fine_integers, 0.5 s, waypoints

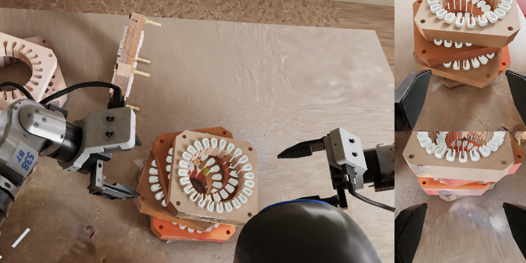R 225 -141 113, 7 83 -55, 99 -10 -2, 73. L 250 93 114, -9 -83 -55, -99 10 1, 74. Camera 2 199 706, 44 -30 -85, -13 -96 26
22541,-14132,11251,-17206,-15309,-9084,7335,24957,9288,11393,15299,-16869,8151,7351

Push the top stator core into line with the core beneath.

21639,-10372,10823,-18215,-14491,-9687,7280,24885,4982,10930,14188,-17505,7518,7282
